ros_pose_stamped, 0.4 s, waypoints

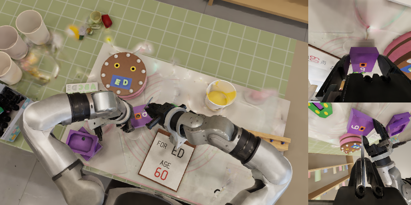R 254 82 147, 23 74 -64, -86 46 22, 8. L 230 137 38, 11 -16 -98, 85 53 1, 60. Camera 78 9 924, 24 8 -97, 31 -95 0
right_pose: {position: {x: 0.2543, y: 0.0816, z: 0.1465}, orientation: {x: -0.427, y: 0.798, z: 0.298, w: 0.304}}
right_gripper: {position: 0.0080}
left_pose: {position: {x: 0.2301, y: 0.1374, z: 0.0382}, orientation: {x: 0.485, y: 0.869, z: -0.044, w: 0.086}}
left_gripper: {position: 0.0600}

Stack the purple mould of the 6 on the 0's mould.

right_pose: {position: {x: 0.2544, y: 0.0847, z: 0.1482}, orientation: {x: -0.429, y: 0.794, z: 0.300, w: 0.308}}
right_gripper: {position: 0.0000}
left_pose: {position: {x: 0.2327, y: 0.1368, z: 0.0407}, orientation: {x: 0.484, y: 0.869, z: -0.044, w: 0.091}}
left_gripper: {position: 0.0192}
